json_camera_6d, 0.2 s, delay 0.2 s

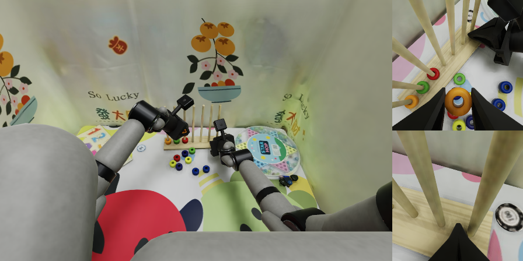R 81 44 855, -30 -20 93, 94 -25 25, 0. L -43 0 718, 47 24 85, 67 53 -52, 27. Base. Camera 667, 1 -70 -71
{"right": {"position": [0.081, 0.044, 0.855], "rotation": [-0.184, -0.948, -0.259, 0.935, -0.250, 0.250], "gripper": 0.000}, "left": {"position": [-0.043, 0.000, 0.718], "rotation": [0.579, -0.810, -0.091, 0.665, 0.535, -0.521], "gripper": 0.027}, "base": [0.000, 0.000, 0.000]}

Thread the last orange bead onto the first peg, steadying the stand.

{"right": {"position": [0.082, 0.044, 0.855], "rotation": [-0.186, -0.948, -0.258, 0.935, -0.251, 0.249], "gripper": 0.000}, "left": {"position": [-0.063, -0.035, 0.698], "rotation": [0.481, -0.876, -0.032, 0.787, 0.448, -0.425], "gripper": 0.022}, "base": [0.000, 0.000, 0.000]}
